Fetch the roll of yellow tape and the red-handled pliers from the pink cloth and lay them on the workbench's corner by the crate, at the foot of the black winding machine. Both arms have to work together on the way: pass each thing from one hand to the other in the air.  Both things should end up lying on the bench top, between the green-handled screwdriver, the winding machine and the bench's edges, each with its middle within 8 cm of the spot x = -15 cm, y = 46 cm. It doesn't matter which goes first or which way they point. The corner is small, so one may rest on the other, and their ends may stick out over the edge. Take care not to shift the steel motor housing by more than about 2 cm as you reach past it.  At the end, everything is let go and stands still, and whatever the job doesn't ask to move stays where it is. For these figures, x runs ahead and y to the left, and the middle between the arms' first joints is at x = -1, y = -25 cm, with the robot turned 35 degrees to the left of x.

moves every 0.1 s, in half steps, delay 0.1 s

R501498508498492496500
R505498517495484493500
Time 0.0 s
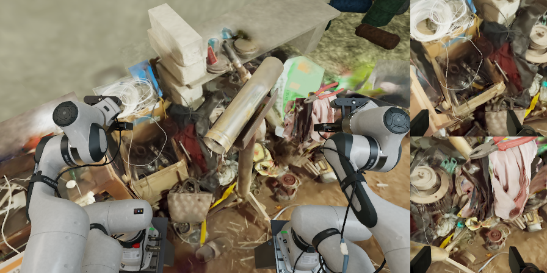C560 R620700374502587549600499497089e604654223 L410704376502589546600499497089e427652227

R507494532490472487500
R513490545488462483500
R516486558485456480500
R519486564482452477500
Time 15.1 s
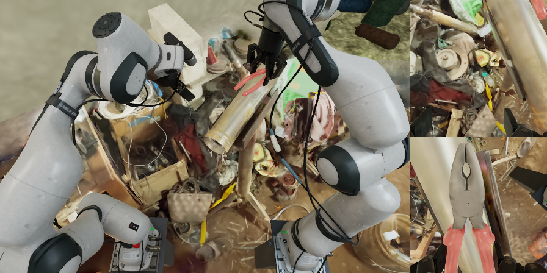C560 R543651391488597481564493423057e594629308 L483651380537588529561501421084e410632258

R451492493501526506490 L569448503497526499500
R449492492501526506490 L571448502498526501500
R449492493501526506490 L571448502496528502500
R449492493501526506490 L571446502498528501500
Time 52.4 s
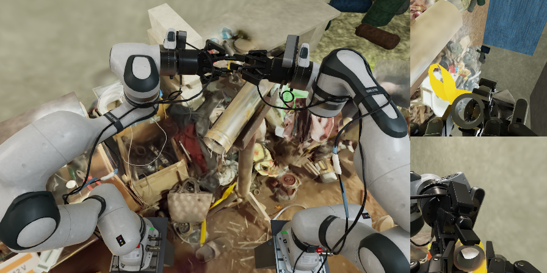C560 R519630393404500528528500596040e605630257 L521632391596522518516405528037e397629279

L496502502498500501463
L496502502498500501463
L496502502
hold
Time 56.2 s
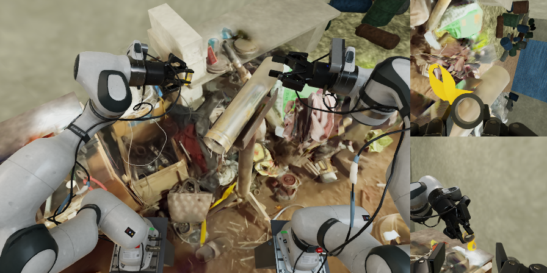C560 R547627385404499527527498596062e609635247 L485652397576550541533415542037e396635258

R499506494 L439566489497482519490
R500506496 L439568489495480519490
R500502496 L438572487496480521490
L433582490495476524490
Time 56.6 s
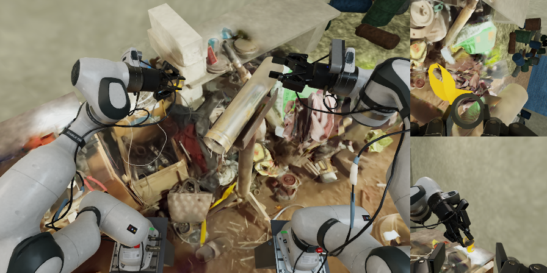C560 R547628385404500527527500596062e609635247 L476661397567559546538420547037e400636253

L443568489497480519490
L441570490497480519490
L440574493498478520490
L435582495499476522490
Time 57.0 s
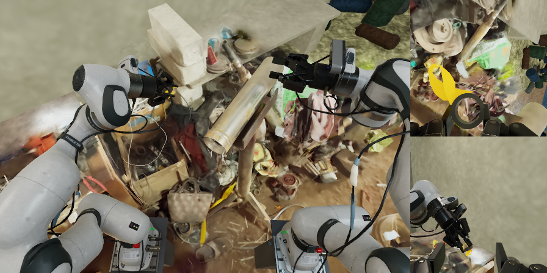C560 R547628384404500527527500596062e609635246 L469671398556567549542426552037e404637250

L446568495499480518490
L446570495500480520490
L442574497499480522490
L438584496498478525490
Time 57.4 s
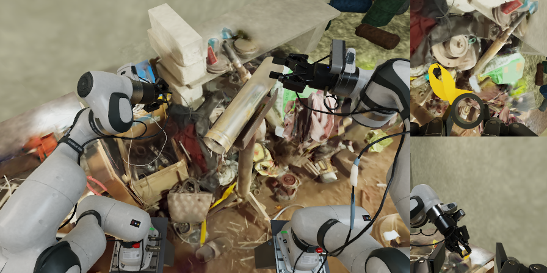C560 R547628384404500527527500596062e609635246 L461681398545573551545432557037e409637247

L446570497498480520490
L447572499498480520490
L444576502499480522490
L439586504496480526490
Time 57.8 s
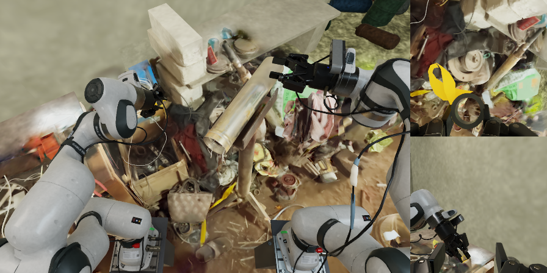C560 R547628384404500527527500596062e609635246 L454691398532579552548439563037e414637246

L450574504498484520490
L449576509497484523490
L448580511495484524490e559488521
L442590512495482528490
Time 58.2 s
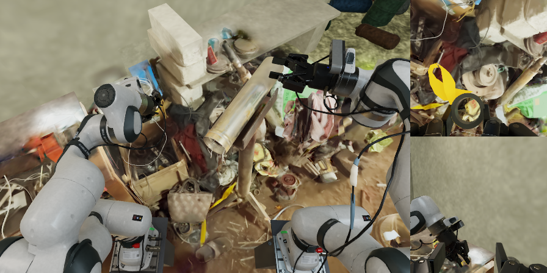C560 R547628384404500527527500596062e609635246 L448701399520583552550446567037e420636248

L450574510495484524490
L449576513495486524490
L448578516493486525490
L442586518492486527490
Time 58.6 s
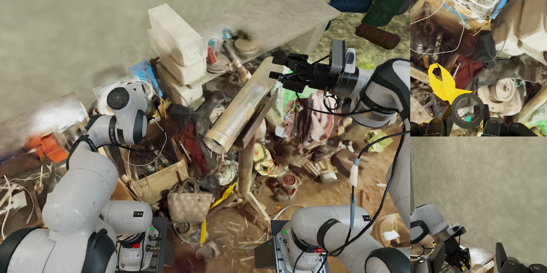C560 R547628384404500527527500596062e609635246 L442712401506587549553455572037e427633253

L452574514492488523490
L451574517492488523490
L447576518491488524490
L442582523489488526490
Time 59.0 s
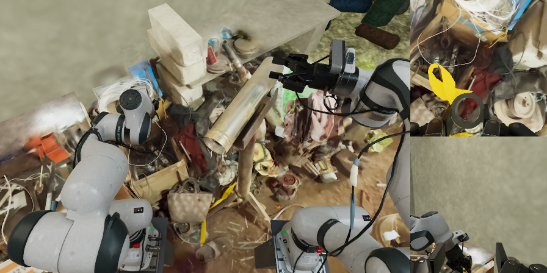C560 R547628384404500527527500596062e609635246 L435723403493589545554466577037e433631261

L452566520492490521490
L451566523489492520490
L447566525490494522490
L442572527487494525490
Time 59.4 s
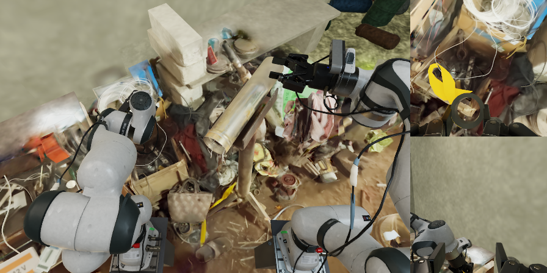C560 R547628384404500527527500596062e609635246 L428733404480590539555478580037e438629271

L454560524490494517490
L452562520489496515490
L446564516489496515490
L436570512490496517490
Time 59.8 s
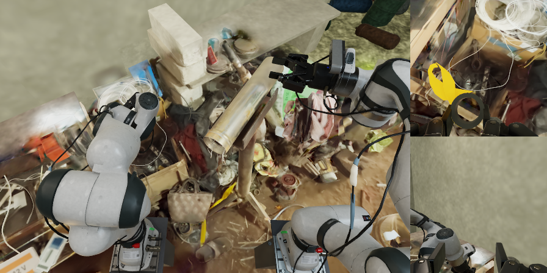C560 R547628384404500527527500596062e609635246 L420742407468589532556490582037e440627283

L450558510492496512490
L450560504493498509490
L446560497493498509490
L438564492494498511490
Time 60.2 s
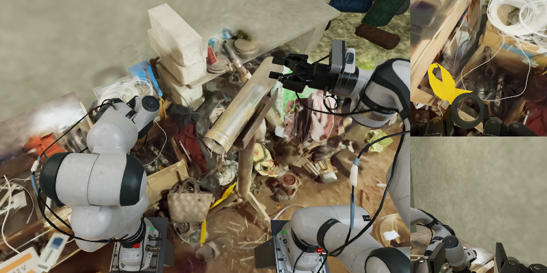C560 R547628384404500527527500596062e609635246 L411751407459587528556500583037e437627293

L451554493494498507490
L452554486495498504490
L447554479497500503490
L439560469498500505490
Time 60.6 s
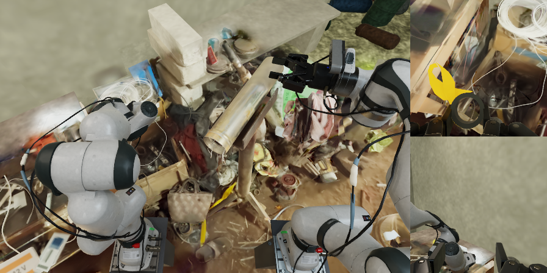C560 R547628384404500527527500596062e609635246 L402759405454585525556506583037e432627301

L453552472
L456556462497498499490
L456556453
L448560444497498499490
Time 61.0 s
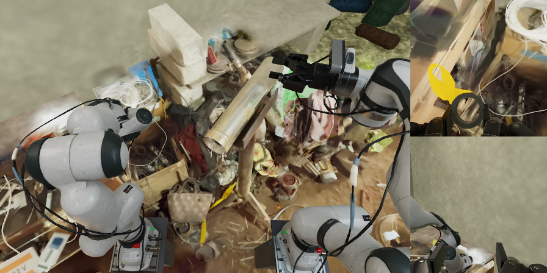C560 R547628384404500527527500596062e609635246 L394766402451584525557509582037e424627306

L458550448
L459552444499498498490
L454552439
L449556432
